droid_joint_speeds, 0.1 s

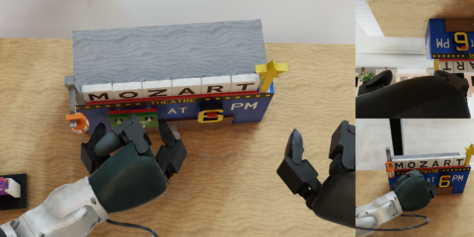R joints -31 -93 41 -11 -69 -2 -51, 326 -183 247, 82 8 -56, -9 100 1, 70, tips -30 36 126, -32 116 125, -58 39 54. L joints -57 52 -82 -10 83 24 11, 357 49 160, 86 8 -50, 9 -100 -1, 68, tips 18 37 127, 19 114 127, 46 35 50. Camera 144 -8 880, 31 0 -95, 2 -100 0

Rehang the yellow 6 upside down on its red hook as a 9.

[0.00, 0.00, 0.00, 0.00, 0.00, 0.00, 0.00, 0.21, 0.000, 0.000, 0.000, 0.000, 0.000, 0.000, 0.000, 0.000, 0.000, -0.05, 0.17, 0.01, -0.66, 0.07, -0.01, -0.49, 0.19, 0.000, 0.000, 0.000, 0.003, 0.010, 0.000, 0.000, 0.000, 0.000]
